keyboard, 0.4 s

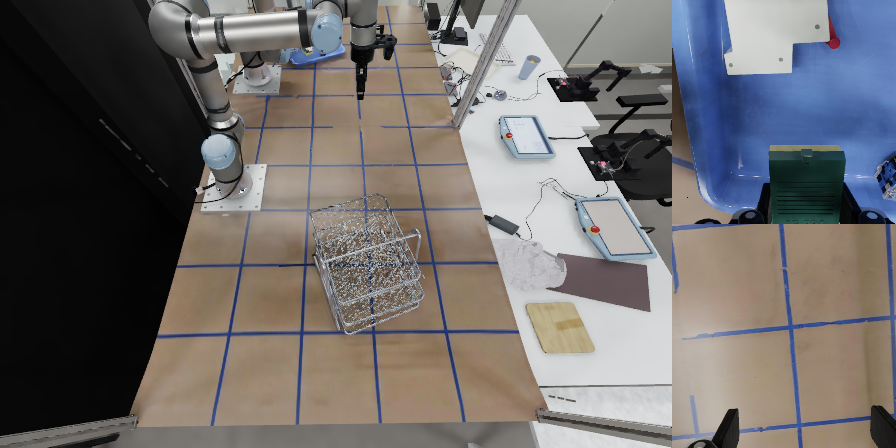R 81 637 881, 3 100 -3, -8 -3 -100, 88. L -196 920 1698, 18 92 -34, 88 1 48, 45. Camera 1005, -1 87 49, 100 1 0

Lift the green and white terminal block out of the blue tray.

L> d43 r37 s41 e3 x40
